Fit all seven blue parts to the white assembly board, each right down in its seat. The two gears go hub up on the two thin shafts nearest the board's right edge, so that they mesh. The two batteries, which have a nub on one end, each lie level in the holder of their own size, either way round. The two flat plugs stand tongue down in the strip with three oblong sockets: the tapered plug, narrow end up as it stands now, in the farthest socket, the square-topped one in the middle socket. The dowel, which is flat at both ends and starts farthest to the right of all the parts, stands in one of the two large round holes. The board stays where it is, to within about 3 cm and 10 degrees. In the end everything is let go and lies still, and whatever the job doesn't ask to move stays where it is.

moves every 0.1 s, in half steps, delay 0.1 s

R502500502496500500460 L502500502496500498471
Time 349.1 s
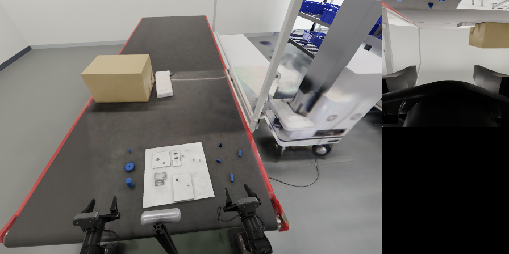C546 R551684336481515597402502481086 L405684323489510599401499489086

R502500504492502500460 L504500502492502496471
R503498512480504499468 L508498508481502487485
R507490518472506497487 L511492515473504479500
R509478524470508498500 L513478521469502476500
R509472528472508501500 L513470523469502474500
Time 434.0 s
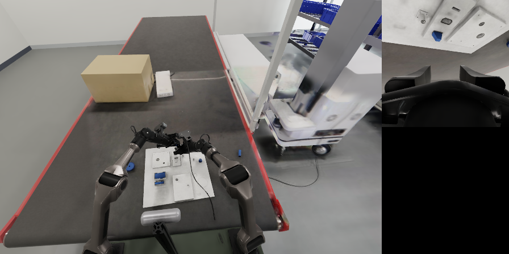C546 R483702406441569543428479434043 L482689404565570531426567505019

R503496510506502498500 L502506492
R504496508 L502508492
R504498506 L505508490
R502498504 L504508492
R502498502 L504506492
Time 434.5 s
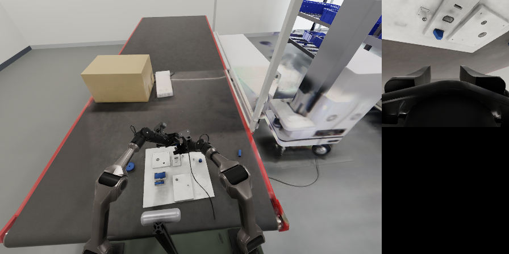C546 R482702407442569544427481434044 L481689404565569531426567506019

L504506494
L504506494
L502506494
L502506494
L502506494
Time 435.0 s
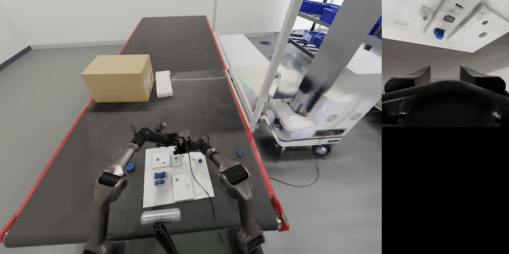C546 R482702407442568544428482434044 L481689404565569531426567506019

L502506494
L502506494
L496500498
L490494499
L480486503
R502496502 L470478506
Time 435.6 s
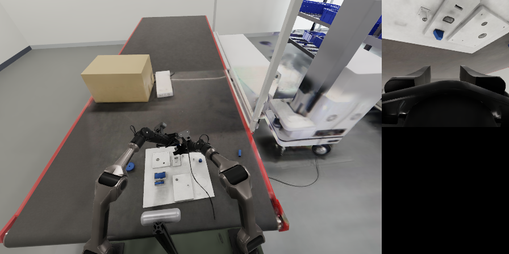C546 R482702406442569544428482433044 L481688403565570530426567506020

R506496504 L457468514
R510498507 L447458521
R512502509 L433468521506492508490
R516506509 L423478516509486517490
R518510509496506500500 L401490515513482529490
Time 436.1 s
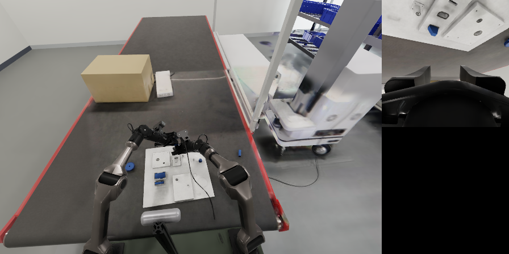C546 R479700405441568543430483431044 L478686402564572526424565506020

R523510513496506500500 L381498514514478539490
R529510518496508500500 L371504517516478543490
R539510526498510500500 L361510519516476545490
R542510536494512498500 L355516518514478547490
R526514529486508497500 L365514521514478543490
